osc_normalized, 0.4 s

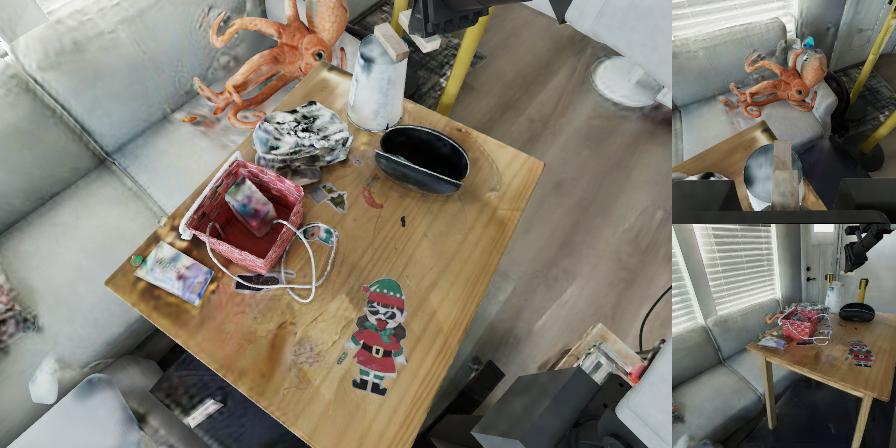R 539 -172 216, 79 -24 -56, -28 -96 0, 23. Camera 255 230 545, 34 -30 -89, -65 -76 1

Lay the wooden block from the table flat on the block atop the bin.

[0.267, -0.082, -0.029, -0.003, -0.008, -0.006, 0.42]
